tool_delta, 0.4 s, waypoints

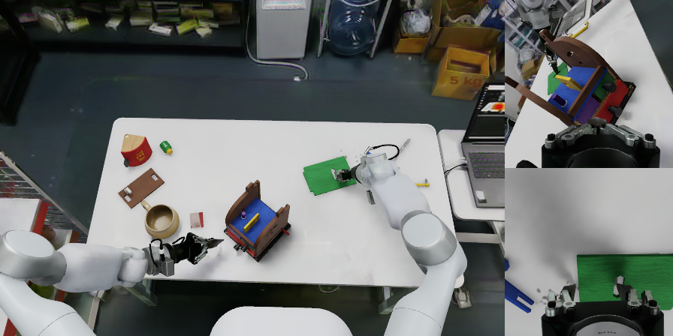R 296 1327 672, -15 87 47, -95 0 -30, 62. L -117 1251 403, 78 49 40, 1 62 -79, 0. Camera 1338, -2 89 46, 100 2 0

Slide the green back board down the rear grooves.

R499501500500500500450 L500500500500500500500
